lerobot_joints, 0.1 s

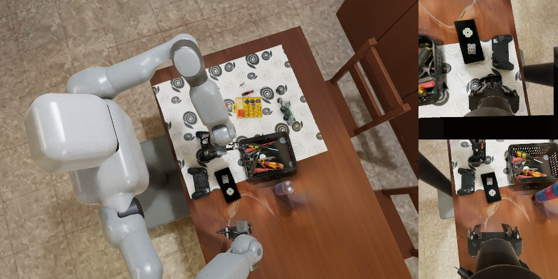R joints 95 33 -166 109 48 -7 -40, 342 -384 121, 3 20 -98, 99 -15 0, 70. L joints -43 -91 111 -89 -81 31 31, 330 -40 46, -24 -9 -97, -96 17 22, 15. Camera 258 -273 1454, 7 21 -98, 95 -33 0
{"right_j1.pos": 94.5, "right_j2.pos": 32.8, "right_j3.pos": -165.8, "right_j4.pos": 109.1, "right_j5.pos": 47.8, "right_j6.pos": -6.9, "right_j7.pos": -40.0, "right_grip.pos": 78, "left_j1.pos": -42.6, "left_j2.pos": -91.4, "left_j3.pos": 111.4, "left_j4.pos": -89.1, "left_j5.pos": -80.9, "left_j6.pos": 31.5, "left_j7.pos": 31.2, "left_grip.pos": 16}

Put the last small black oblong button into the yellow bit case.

{"right_j1.pos": 94.5, "right_j2.pos": 32.8, "right_j3.pos": -165.8, "right_j4.pos": 109.1, "right_j5.pos": 47.8, "right_j6.pos": -6.9, "right_j7.pos": -40.0, "right_grip.pos": 79, "left_j1.pos": -39.3, "left_j2.pos": -91.6, "left_j3.pos": 109.6, "left_j4.pos": -84.7, "left_j5.pos": -74.5, "left_j6.pos": 32.0, "left_j7.pos": 38.6, "left_grip.pos": 16}
